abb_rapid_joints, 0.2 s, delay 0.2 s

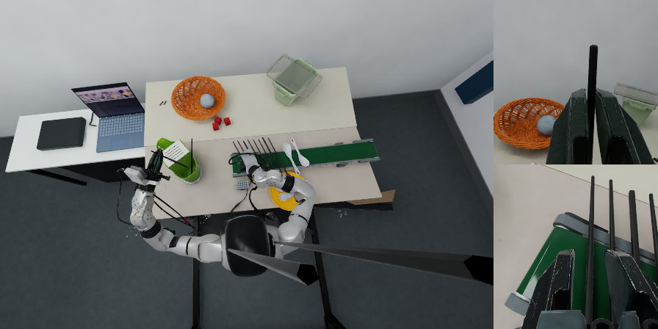R joints -65 -44 45 -16 104 40 -56, 349 -15 121, 70 32 -64, 40 -91 -2, 21. L joints -28 75 39 -1 -85 48 -17, 326 268 362, 90 -40 19, -43 -89 17, 6. Camera 53 -4 987, 30 -2 -95, -12 -99 -1
T_ROB_R: MoveAbsJ [-65.3,-43.9,45.3,-16.0,103.5,40.2,-56.1], vmax, fine, tool0;
T_ROB_R: g_MoveTo 21.0;
T_ROB_L: MoveAbsJ [-28.4,75.1,38.7,-1.2,-85.0,48.5,-17.4], vmax, fine, tool0;
T_ROB_L: g_MoveTo 6.0;

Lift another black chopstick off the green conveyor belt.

T_ROB_R: MoveAbsJ [-63.6,-42.5,44.8,-16.2,102.5,39.6,-59.1], vmax, fine, tool0;
T_ROB_R: g_MoveTo 21.7;
T_ROB_L: MoveAbsJ [-27.8,77.2,39.7,1.4,-83.1,48.8,-20.2], vmax, fine, tool0;
T_ROB_L: g_MoveTo 0.0;
